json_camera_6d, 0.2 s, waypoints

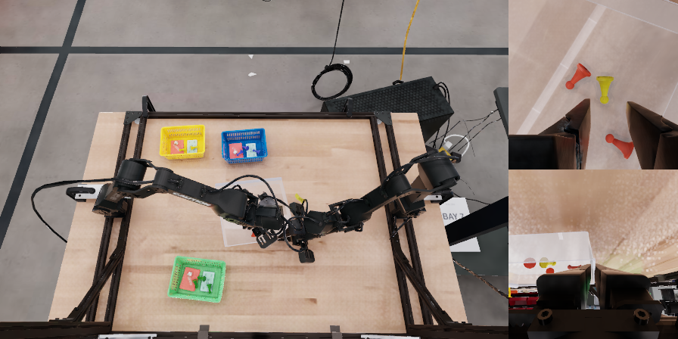R 85 214 1004, -76 37 53, 13 89 -43, 2. L 22 159 1014, 30 22 93, 52 78 -36, 22. Camera 1036, -1 -41 -91
{"right": {"position": [0.085, 0.214, 1.004], "rotation": [0.632, 0.260, 0.730, 0.129, 0.893, -0.431], "gripper": 0.002}, "left": {"position": [0.022, 0.159, 1.014], "rotation": [0.799, -0.590, -0.120, 0.520, 0.776, -0.356], "gripper": 0.022}}

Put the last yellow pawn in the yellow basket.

{"right": {"position": [0.085, 0.214, 1.004], "rotation": [0.632, 0.261, 0.729, 0.130, 0.892, -0.432], "gripper": 0.000}, "left": {"position": [0.024, 0.162, 1.024], "rotation": [0.781, -0.598, -0.182, 0.513, 0.780, -0.359], "gripper": 0.021}}
